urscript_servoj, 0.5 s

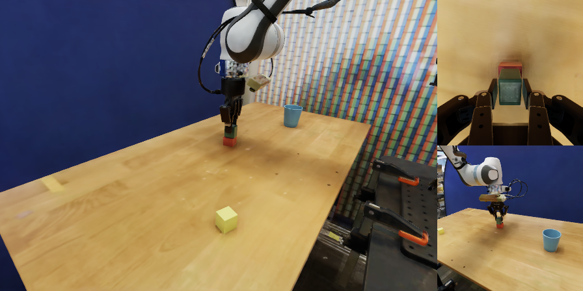R joints 0 34 1 -108 0 143 -13, 634 12 62, -1 0 -100, 24 -97 0, 36. Camera 230 592 327, 56 -71 -42, -78 -63 3
servoj([0.0041, 0.5966, 0.0148, -1.8807, -0.0051, 2.4873, -0.2228])
rq_move(150)

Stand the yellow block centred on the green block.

servoj([0.0048, 0.5475, 0.0163, -1.8957, -0.0053, 2.4530, -0.2184])
rq_move(0)
